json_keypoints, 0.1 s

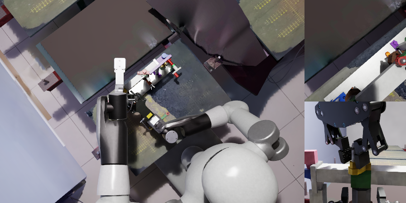R 478 73 175, 97 12 20, 12 -99 0, 39. L 491 88 232, 21 -13 -97, -62 -78 -3, 21. Camera 329 67 1302, 6 -5 -100, -63 -77 0
{"right": {"points": [361.1, 59.0, 150.8, 474.3, 102.3, 174.7, 481.3, 44.2, 174.9]}, "left": {"points": [466.0, 103.8, 348.2, 478.5, 71.4, 231.5, 504.1, 103.8, 232.6]}}

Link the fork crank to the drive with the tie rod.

{"right": {"points": [332.6, 44.3, 153.7, 447.0, 84.9, 176.5, 452.7, 26.6, 176.8]}, "left": {"points": [466.1, 104.1, 348.2, 478.5, 71.6, 231.5, 504.1, 103.9, 232.5]}}
